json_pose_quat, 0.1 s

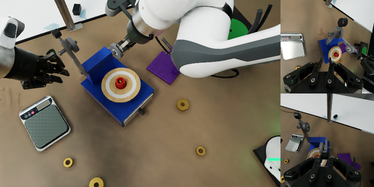R 528 -132 288, 44 17 -88, 36 -93 0, 23. L 506 94 285, 9 -46 -88, 10 -88 47, 30. Camera 136 4 788, 39 -18 -90, -42 -91 0
{"right": {"position": [0.528, -0.132, 0.288], "rotation": [0.044, -0.953, -0.180, -0.239], "gripper": 0.023}, "left": {"position": [0.506, 0.094, 0.285], "rotation": [0.241, 0.968, 0.059, 0.034], "gripper": 0.030}}

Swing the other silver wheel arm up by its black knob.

{"right": {"position": [0.550, -0.123, 0.306], "rotation": [0.047, -0.949, -0.179, -0.256], "gripper": 0.000}, "left": {"position": [0.501, 0.087, 0.275], "rotation": [0.269, 0.962, 0.035, -0.015]}}
